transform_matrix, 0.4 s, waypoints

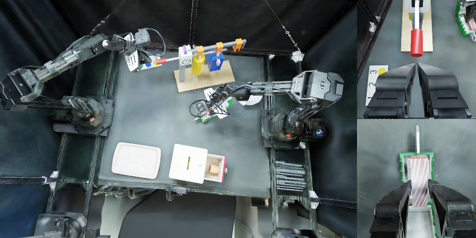R 56 -108 54, -13 22 -97, 86 52 1, 24. L 197 176 258, 18 -62 -76, -96 -28 0, 0. Camera -275 21 1054, 27 2 -96, 7 -100 0
right matrix: -0.499 0.857 -0.127 0.056 0.828 0.515 0.222 -0.108 0.256 0.005 -0.967 0.054; gripper: 0.024
left matrix: 0.214 -0.960 0.180 0.197 -0.734 -0.280 -0.619 0.176 0.644 0.000 -0.765 0.258; gripper: 0.000

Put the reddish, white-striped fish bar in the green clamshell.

right matrix: -0.498 0.858 -0.128 0.055 0.831 0.514 0.215 -0.109 0.250 0.001 -0.968 0.050; gripper: 0.000
left matrix: 0.215 -0.960 0.179 0.197 -0.735 -0.279 -0.618 0.176 0.643 0.001 -0.766 0.258
